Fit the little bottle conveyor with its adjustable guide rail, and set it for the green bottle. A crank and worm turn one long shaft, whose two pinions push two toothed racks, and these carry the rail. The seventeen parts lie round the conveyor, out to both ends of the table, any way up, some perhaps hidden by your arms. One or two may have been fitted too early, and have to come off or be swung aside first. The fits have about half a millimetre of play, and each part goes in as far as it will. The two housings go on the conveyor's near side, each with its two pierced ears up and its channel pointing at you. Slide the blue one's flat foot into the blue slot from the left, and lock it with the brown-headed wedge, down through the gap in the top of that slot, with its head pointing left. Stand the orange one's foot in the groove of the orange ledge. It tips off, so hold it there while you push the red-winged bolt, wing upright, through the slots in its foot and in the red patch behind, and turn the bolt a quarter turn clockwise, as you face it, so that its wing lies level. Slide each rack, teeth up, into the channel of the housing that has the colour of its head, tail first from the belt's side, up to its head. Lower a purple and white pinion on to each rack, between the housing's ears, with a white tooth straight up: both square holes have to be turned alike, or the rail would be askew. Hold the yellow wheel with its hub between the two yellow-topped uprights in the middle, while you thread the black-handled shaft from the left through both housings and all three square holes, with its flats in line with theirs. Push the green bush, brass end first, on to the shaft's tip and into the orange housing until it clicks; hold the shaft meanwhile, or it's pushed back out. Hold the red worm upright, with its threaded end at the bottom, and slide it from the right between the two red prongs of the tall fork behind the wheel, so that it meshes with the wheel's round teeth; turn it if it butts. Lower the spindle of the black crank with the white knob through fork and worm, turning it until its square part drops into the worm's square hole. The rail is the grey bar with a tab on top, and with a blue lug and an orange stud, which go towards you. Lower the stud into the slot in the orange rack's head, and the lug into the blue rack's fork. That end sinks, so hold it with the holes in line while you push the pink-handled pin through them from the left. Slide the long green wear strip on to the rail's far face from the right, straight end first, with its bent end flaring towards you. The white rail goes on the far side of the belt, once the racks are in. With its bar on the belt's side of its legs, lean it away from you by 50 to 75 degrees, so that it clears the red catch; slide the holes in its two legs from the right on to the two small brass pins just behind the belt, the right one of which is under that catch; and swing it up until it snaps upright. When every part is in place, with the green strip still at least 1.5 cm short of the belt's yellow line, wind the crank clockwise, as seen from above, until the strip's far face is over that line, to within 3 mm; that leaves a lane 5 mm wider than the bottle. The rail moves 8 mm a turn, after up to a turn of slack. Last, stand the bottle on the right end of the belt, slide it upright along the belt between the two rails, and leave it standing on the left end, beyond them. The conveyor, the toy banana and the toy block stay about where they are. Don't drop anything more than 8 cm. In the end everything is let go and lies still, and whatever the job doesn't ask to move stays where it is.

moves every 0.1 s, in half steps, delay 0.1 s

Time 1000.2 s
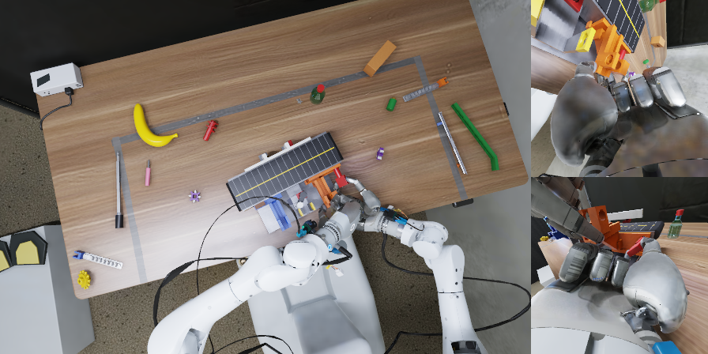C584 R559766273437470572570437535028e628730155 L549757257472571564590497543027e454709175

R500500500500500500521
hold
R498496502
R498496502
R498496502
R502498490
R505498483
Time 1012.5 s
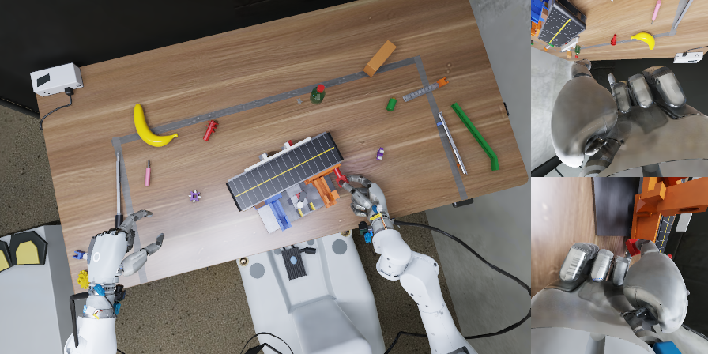C584 R560766274417541539447422468010e624731154 L436716240544580541451484585045e454705106

R496502499500498500493
R496502499498500502493
R496502499
R496502499
R498502500
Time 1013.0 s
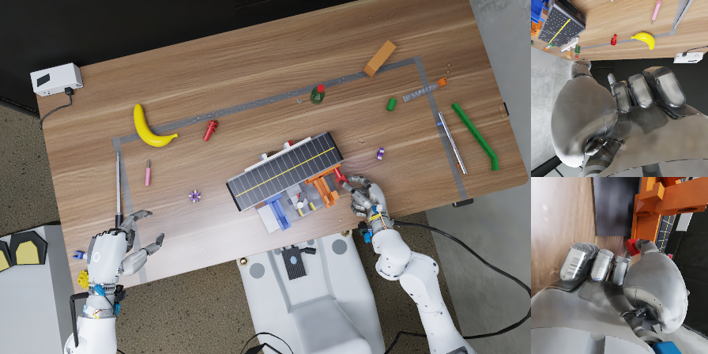C584 R560766274417541539447421469010e623731154 L436716240544580541451484585045e454705106

hold
hold
R496502499
R496502499
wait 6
R498500498490500510493
R500496498480502521493
R502496498479502526493
R502498500482500529493
R502500500484500532493
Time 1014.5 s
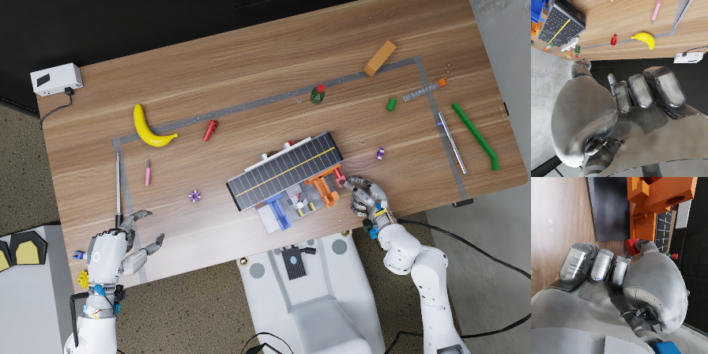C584 R560766274411531534461410480010e618733156 L436716240544580541451484585045e454705106

R502500500484500532493
R502500500484500532493e515502515
R502500500484500532493e529500518
R504502501484500532493
R502502500484500532493
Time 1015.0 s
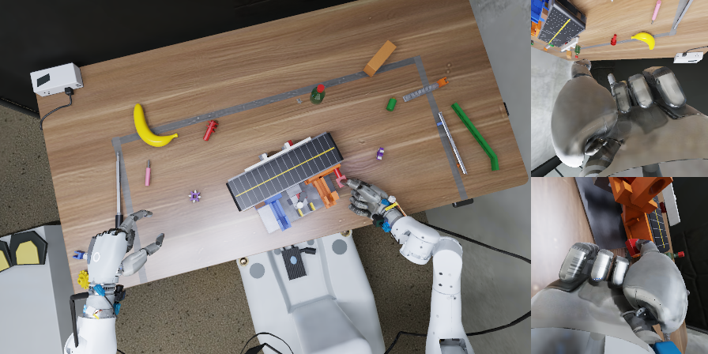C584 R560766274406511532486401493010e619733159 L436716240544580541451484585045e454705106

R502500500484500532493e531498518
R502500500484500532493e545496519
R504500501491500517493
hold
hold
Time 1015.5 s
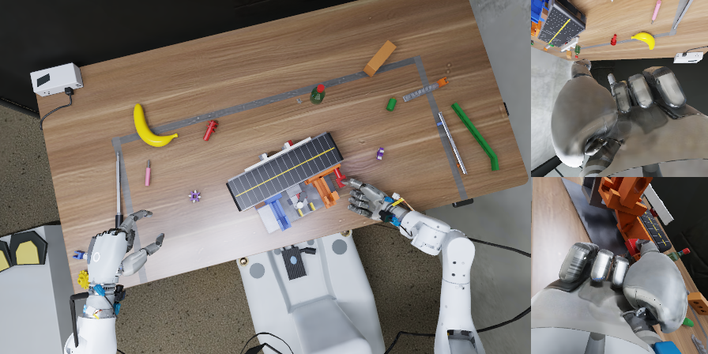C584 R560766274405494532508400504010e624733162 L436716240544580541451484585045e454705106

hold
R502500500500500500524
R502500500500500500524
R502500500500500500517
hold
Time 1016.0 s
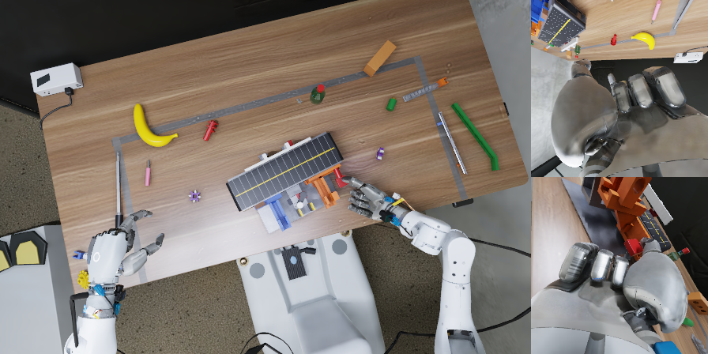C584 R560766274405494532508400504029e624733162 L436716240544580541451484585045e454705106

hold
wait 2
R510502502
R517500505
R515500505e544490506
R513500505e552486506
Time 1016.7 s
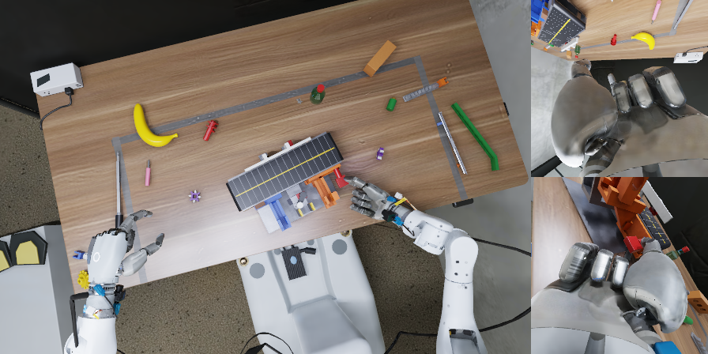C584 R562765275406493532508400504029e627732163 L436716240544580541451484585046e454705106

R511506496
R513506498
R514502503e531490506
R515502505e538486505
R509504498
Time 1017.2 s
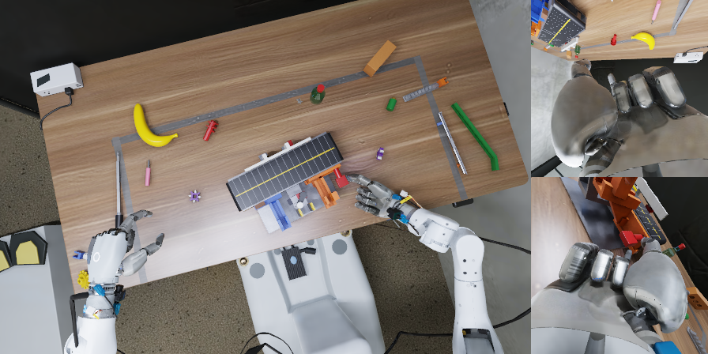C584 R565766276406494532508400504029e634730164 L436716240544580541451484585046e454705106

R501504496
R498502498
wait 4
L521512516500502498500
L542524535501506496500
L557528543501508496500
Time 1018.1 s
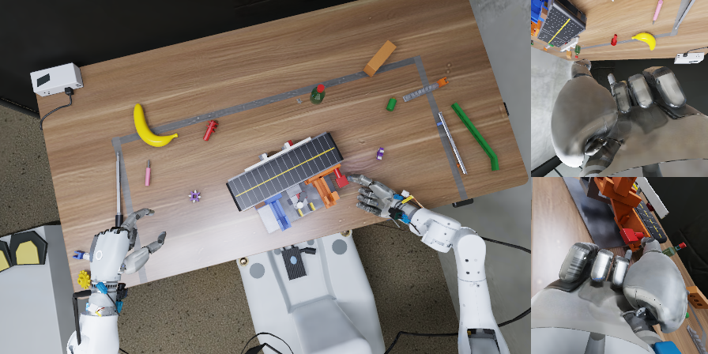C584 R566766276405494532508400504029e637729164 L438718242545579540451484586046e454705107

L533512531
L535512529502504498494
L544520537503506496494
L557528543503508496500
L531512530
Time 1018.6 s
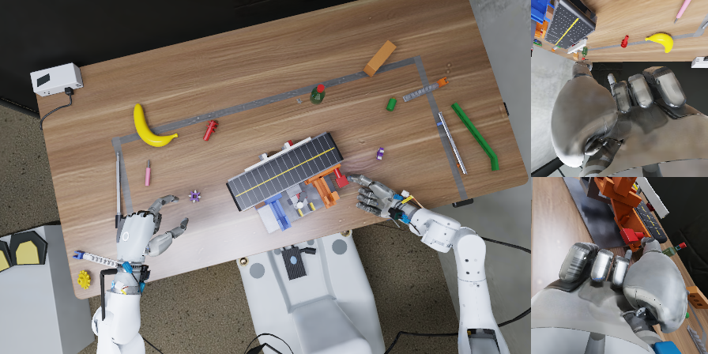C584 R566766276405494532508400504029e637729164 L450725250550578538455485588042e454708112

L531510530502504498500
L542520538503504496500
L555528543501506494500
L531512530
L529512532502504498493
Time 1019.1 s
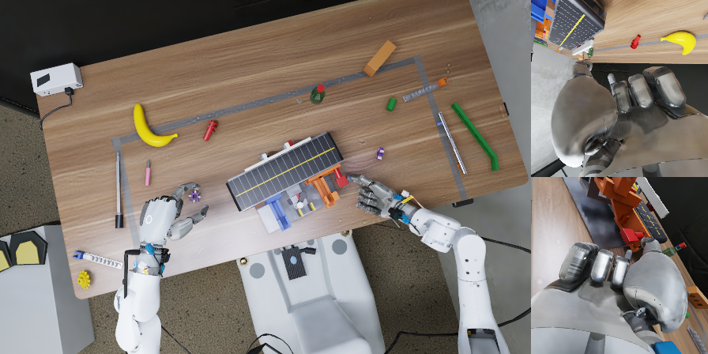C584 R566766276405494532508400504029e637729164 L461730258554576537459486590042e454712118

L539520540503504496493
L553526545503506496500
L530510532
L530510532503504496500
L542520538503504496500
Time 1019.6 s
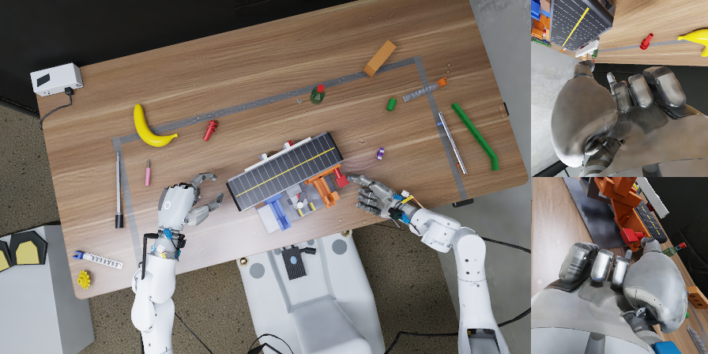C584 R566766276405494532508400504029e637729164 L471736267557574535462485591034e455716126

L555528545503506494500
L532510533503504496500
L532510535503504496500
L538516538503504496500
L546522535503506496500
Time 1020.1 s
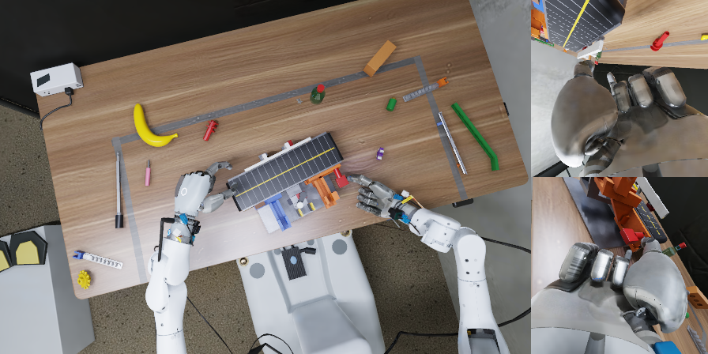C584 R566766276405494532508400504029e637729164 L482743275561572533466486593034e458720134

L534512533
L518504522
L515506515500500498500
L514512513
L518516512
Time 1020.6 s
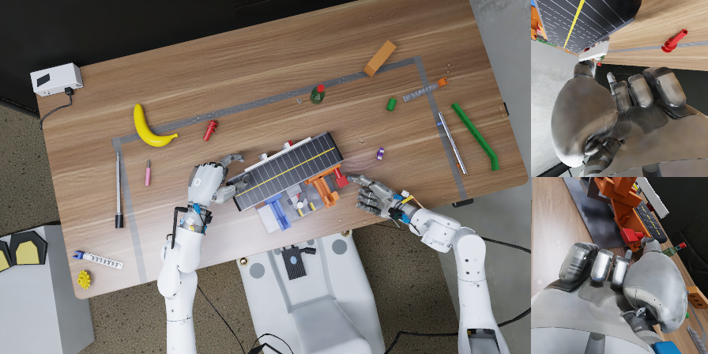C584 R566766276405494532508400504029e637729164 L488746279562572533467485593034e461722140

L512512510500502498500
L511510508
L509508508
L511508508
L513510509
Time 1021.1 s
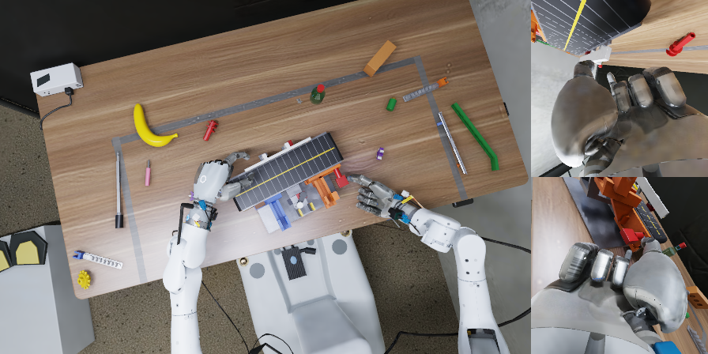C584 R566766276405494532508400504029e637729164 L491748281562571532468485594034e462723142

L509506506
L506502503
hold
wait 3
L509508504
L515516507498500498500
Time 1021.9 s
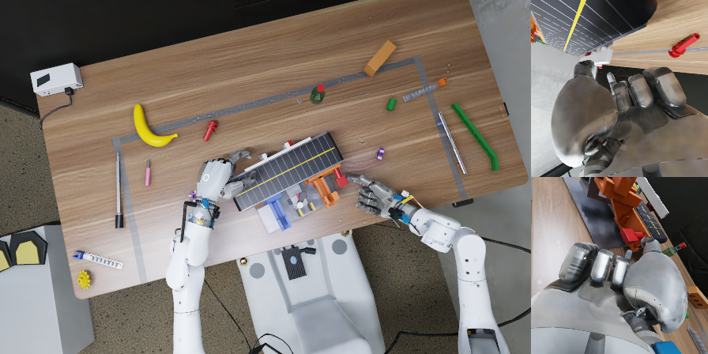C584 R566766276405494532508400504029e637729164 L492750282562571533468485594034e463724144

L519516508
L513512509
L509506506
L507508505
L507508505
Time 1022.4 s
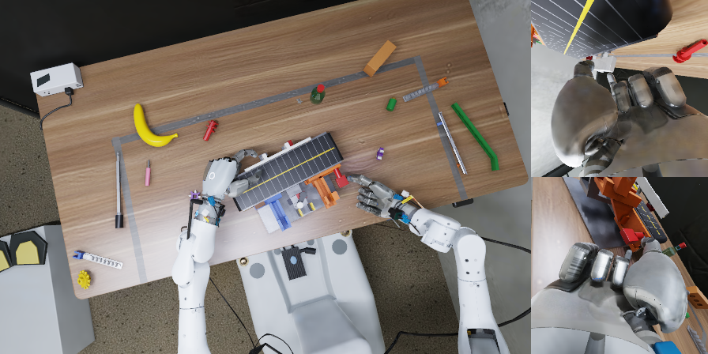C584 R566766276405494532508400504029e637729164 L496753284563571532468486594034e465725145

L509510506
L509508506
L506504503498500500467
L502500500498500500467
L500500500500500500494
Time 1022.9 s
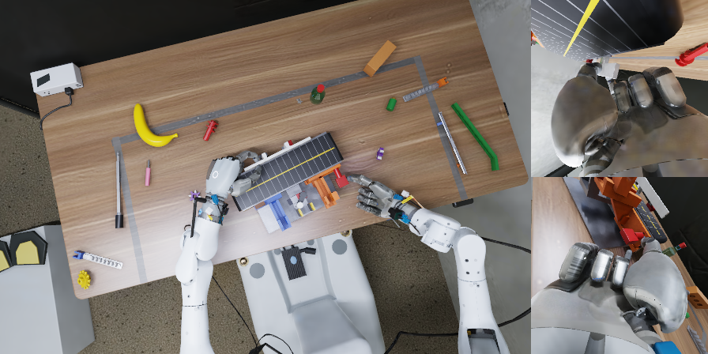C584 R566766276405494532508400504029e637729164 L497755285563571532468487594006e466725146

hold
hold
hold
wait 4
L497498506487500493498
L494496511474500487498
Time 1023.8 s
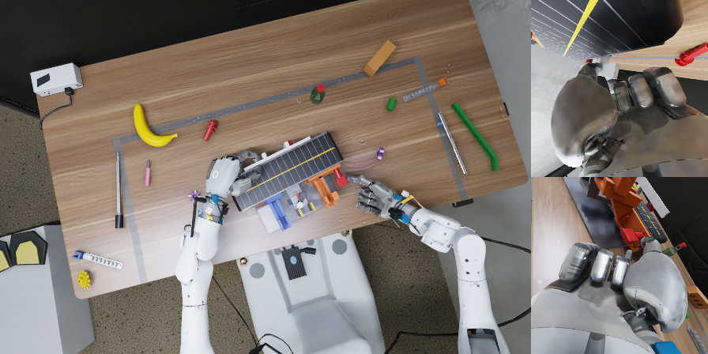C584 R566766276405494532508400504029e637729164 L497755285564571530468489594005e465725147

L493496513468500484498
L493496515468500484498
L493498515468500486498
L493498515468500486498
L493500515468500484498
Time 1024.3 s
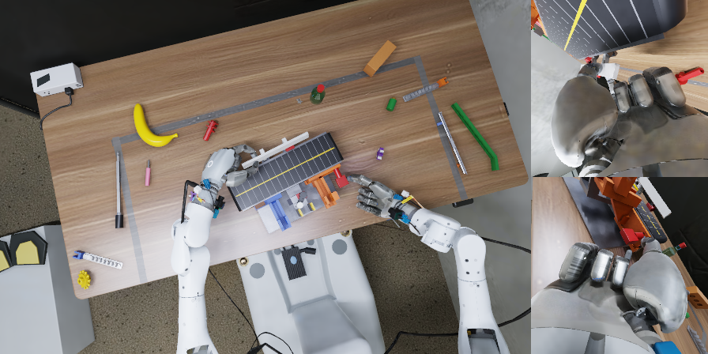C584 R566766276405494532508400504029e637729164 L496754288575566510469522592005e464724155

L491500515468500484498
L491502515468500484498
L493502515467500483498
L491502515466500485498
L491504515466500485498
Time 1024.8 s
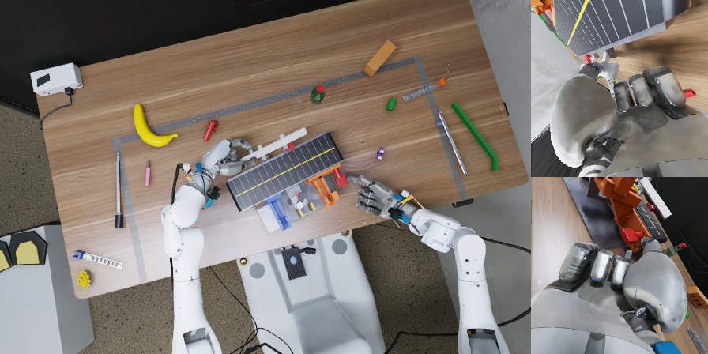C584 R566766276405494532508400504029e637729164 L494755291583555494473549583005e463720165

L491504515468500484498
L493506515468500484498
L493506515467500483498
L493506513467500483498
L493506513470500486498
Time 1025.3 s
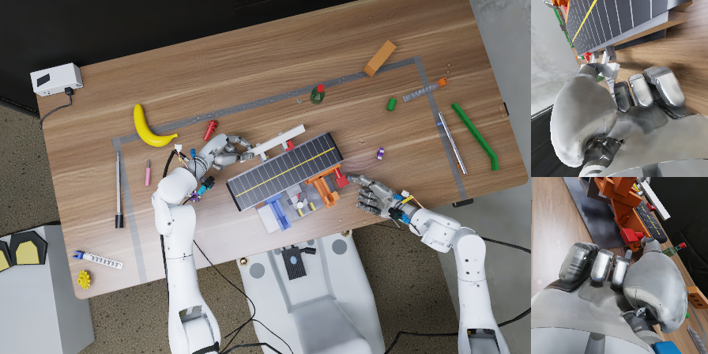C584 R566766276405494532508400504029e637729164 L493757294591537479484575564005e463713181

L494506511472500487498
L495504507483500493498
L497500506492500499498
hold
hold
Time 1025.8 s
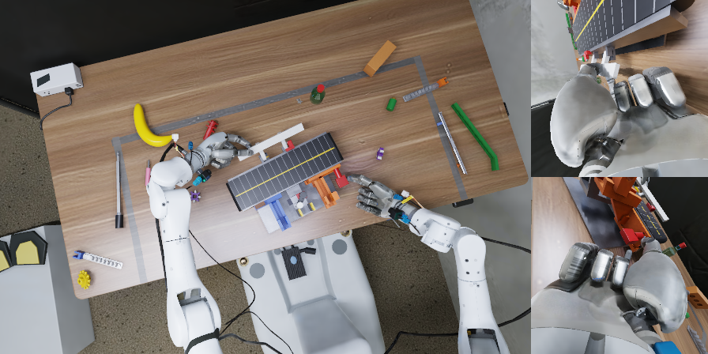C584 R566766276405494532508400504029e637729164 L492758295592529474489583554005e464706189

hold
hold
L498500502500498500524
L498500500500498500524
L500500500500500500515
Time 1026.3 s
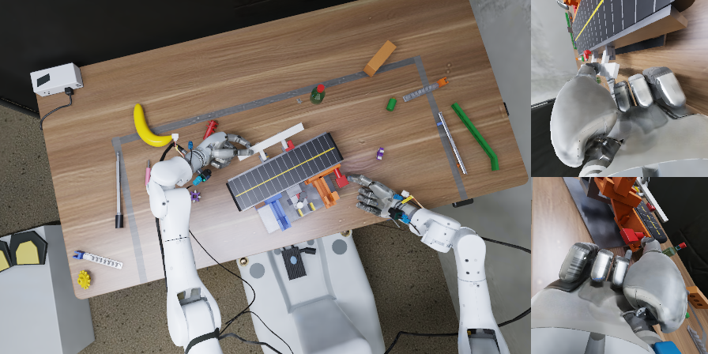C584 R566766276405494532508400504029e637729164 L492758295592529475489584554015e464706190

hold
hold
hold
hold
L493494505
L484488511
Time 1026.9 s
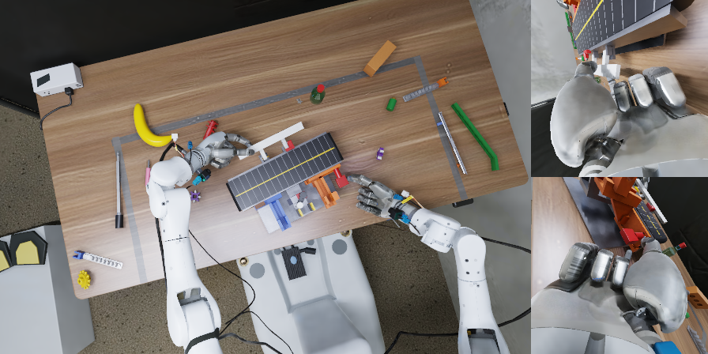C584 R566766276405494532508400504029e637729164 L492758295592529475489584554023e464706190

L471476523
L463468532
L475474524
L489482514
L499494504
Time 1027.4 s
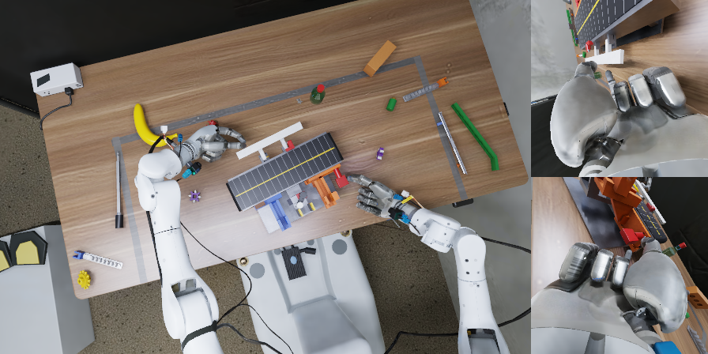C584 R566766276405494532508400504029e637729164 L486754299592529475489584554023e463699196

hold
hold
hold
L474500485505504507500
L448500474509508516500
L433504469509508518500
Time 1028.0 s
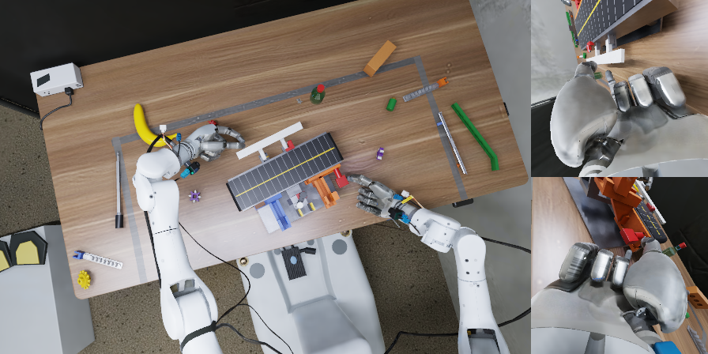C584 R566766276405494532508400504029e637729164 L484753298591532473488582556023e462699195

L432508461508510520507
L434510453510512522507
L440510454508510522500e454500451
L440514452508510522500e453498448
L431512448509512526500
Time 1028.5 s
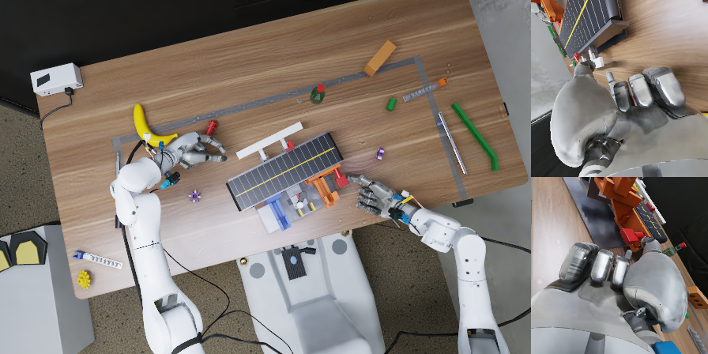C584 R566766276405494532508400504029e637729164 L471753289581549468481574565029e453699187

L436510453510510522500
L442512450510510522507
L439514448510510524507
L442514450508510522500
L442514450508510522500e465482449
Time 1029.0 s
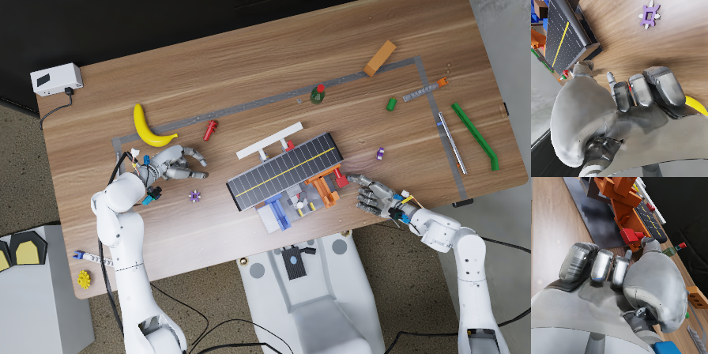C584 R566766276405494532508400504029e637729164 L456755277564569466474562574035e445698174

L440512450510512522500e463478446
L438510450508510522500
L438508450508510522500
L441512448510512524500
L444512451508510522500
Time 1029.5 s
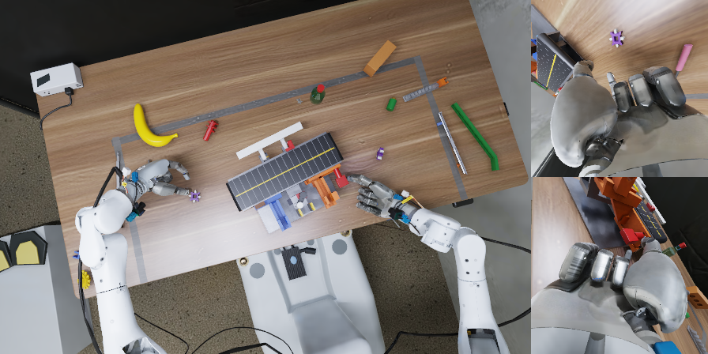C584 R566766276405494532508400504029e637729164 L445757268549581467472550582035e439695164

L445512449508510522500
L443512446510512524500
L445512449508510522500
L445514447506510522500
L443512444508512524500
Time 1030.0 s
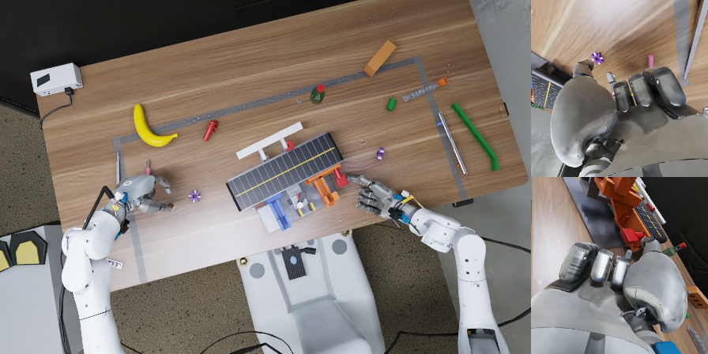C584 R566766276405494532508400504029e637729164 L431759257527592471473536589035e434690152

L447510449508512522500
L445512445508512522500
L444514442508512522500
L447514445506510522500
L448516443506510522500
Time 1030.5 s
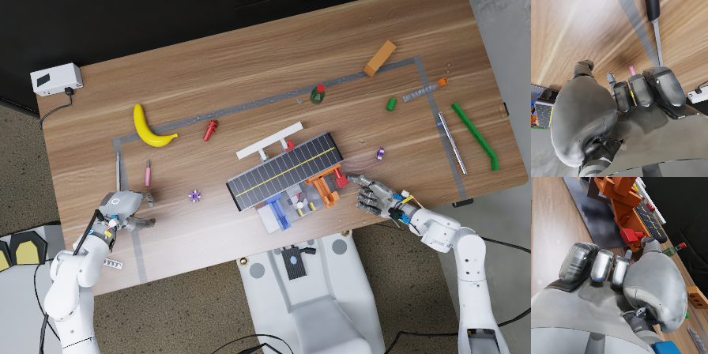C584 R566766276405494532508400504029e637729164 L418760246507598479477522595035e432684142

L446514441508512524500e502486456
L450516442504512521500e506498460
L461530440503510517500
L458534433504512519500
L454518442506512520500
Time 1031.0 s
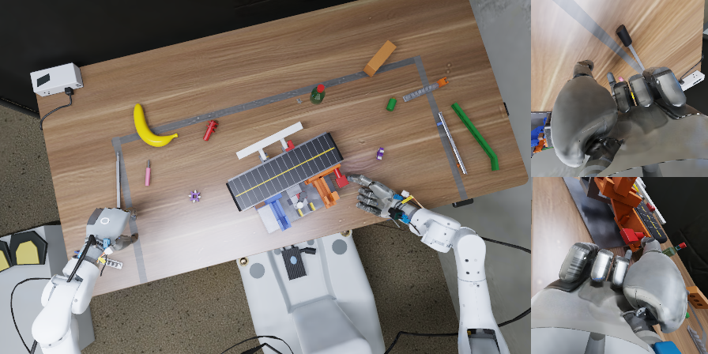C584 R566766276405494532508400504029e637729164 L405760237486599491484507598035e432680132

L454526434502512521500e511512461
L452530432502512521500e516534456
L464528444508508514500
L467534441507510516500
L456524443509512518500
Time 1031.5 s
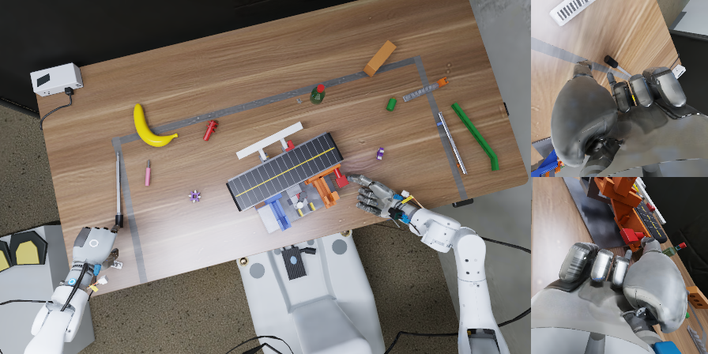C584 R566766276405494532508400504029e637729164 L392762225465594500495498600035e434681124

L462526444505510515500e517526467
L460526445505510515500e516528470
L461518460512508514500
L460514464510506514500
L470514468506506511500
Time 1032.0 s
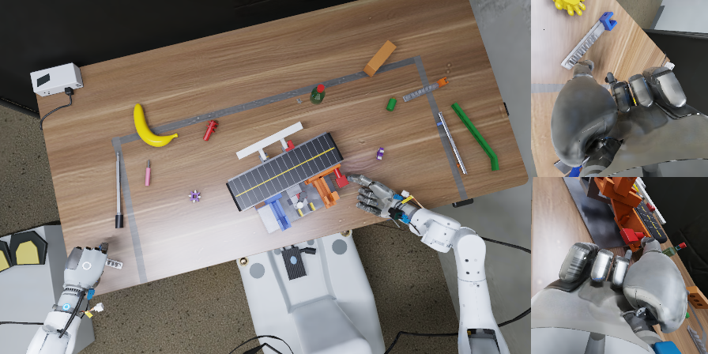C584 R566766276405494532508400504029e637729164 L382765215453588510505491599035e437684118

L479520482501502504500
L483522495
L485516505
L481502513
L486502512504502503500e502516513
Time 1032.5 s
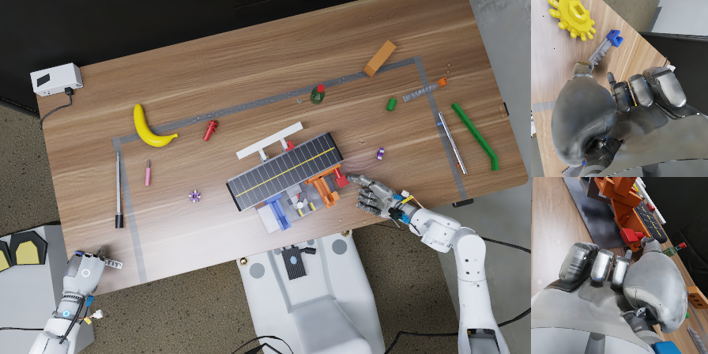C584 R566766276405494532508400504029e637729164 L378771212451586511506491599035e437685119

L486502508e502518511
L492504511
L492506509
L493504507
L493498507
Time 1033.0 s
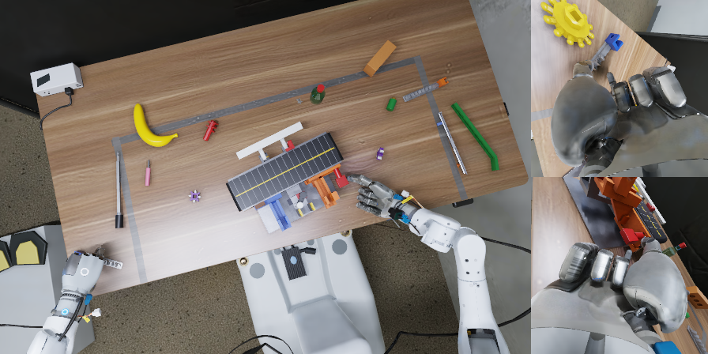C584 R566766276405494532508400504029e637729164 L375774212450586512507490599035e437688122

L495496505
L497496504
L499496504
L500498502
hold
L500496502
L500496502
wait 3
L495510503504500501500
L491520504
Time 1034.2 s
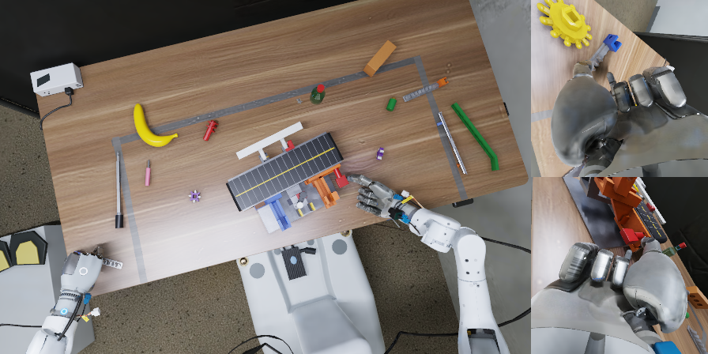C584 R566766276405494532508400504029e637729164 L375774213450586513507489599035e437688123

L489524502504500501500
L488512510506500501500
L490506508
L493508507
L491508506
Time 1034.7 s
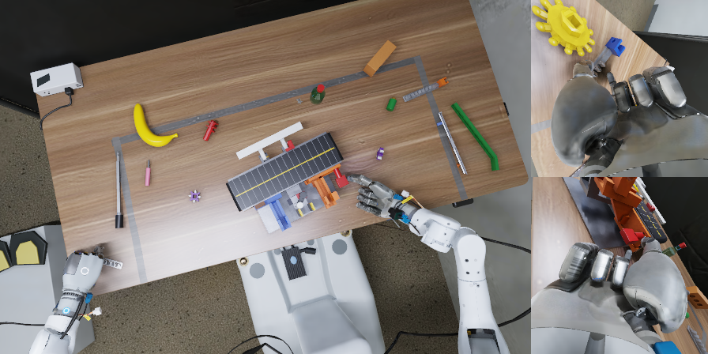C584 R566766276405494532508400504029e637729164 L373778213450585515508487599035e437691126

L491510506
L488506508
L493502507502500500463
L495498505502500500463
L500500502502500500492
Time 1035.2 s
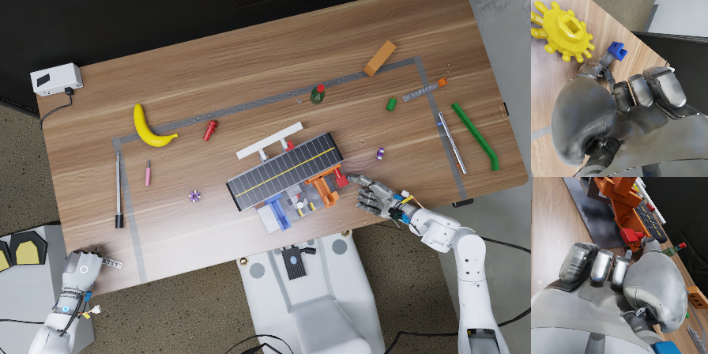C584 R566766276405494532508400504029e637729164 L371780214450585516508487599008e437692129

L500500500500500500495
L500500500500500500495
L500500500500500500495
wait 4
R505464505505500495500 L504470503
R510428512508500489500 L509442506500502500495
R511410516512500488500 L532446514498508500495
